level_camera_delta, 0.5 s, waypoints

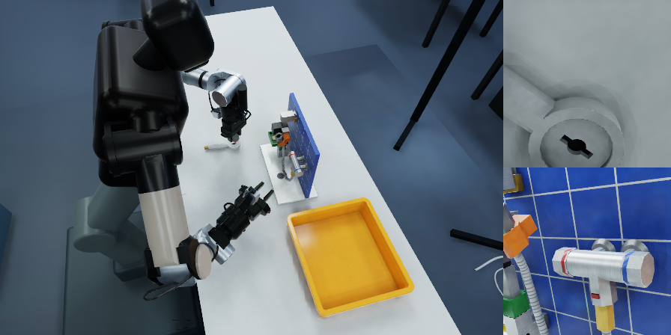R 45 965 610, 67 -8 74, 75 13 -65, 30. L -72 1046 919, 1 100 0, 69 -1 72, 37. Camera 1114, 0 81 59, 100 0 0

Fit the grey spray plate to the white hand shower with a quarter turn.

R500500500500500500501 L497520501500500500463
